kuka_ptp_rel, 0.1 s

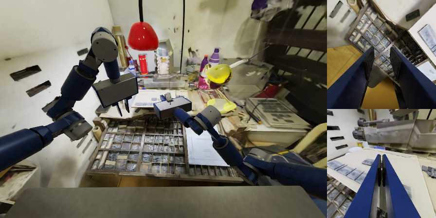R joints -57 94 46 -109 -13 67 30, 616 7 149, 90 37 -24, 38 -93 -1, 1. L joints -157 -100 136 -89 -46 136 -109, 502 189 155, 10 9 -99, 66 -75 0, 30. Torso joints 385. Base. Head 0 42. Camera 113 -2 513, 75 0 -67, 0 -100 -1

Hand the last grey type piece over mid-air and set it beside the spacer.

R: PTP_REL {A1 -0.12, A2 0.00, A3 -0.04, A4 0.35, A5 -0.11, A6 -0.41, A7 0.13}
R: GRIP(0.0)
L: GRIP(30.0)
